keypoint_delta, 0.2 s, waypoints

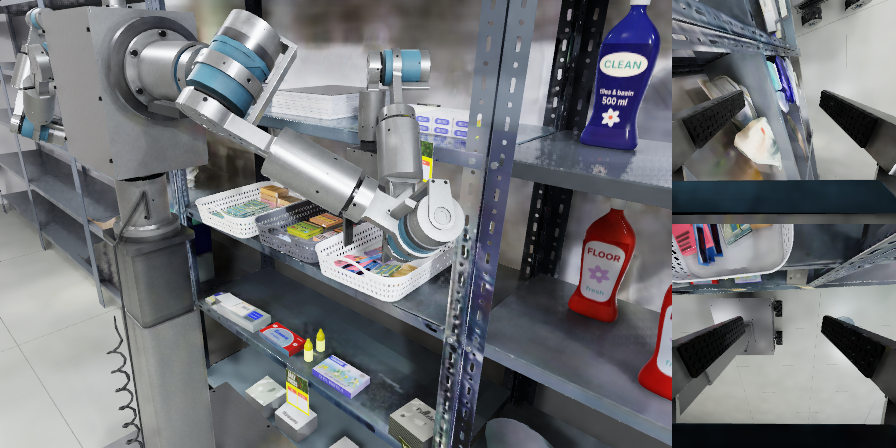R 65 393 832, 0 100 1, 70 1 -72, 93. L -792 279 1560, 24 94 25, -81 34 -48, 93. Camera 551, 0 37 93, 100 -1 0

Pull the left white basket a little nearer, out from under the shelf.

R500500500500500500500500500 L504512476485497474497520466
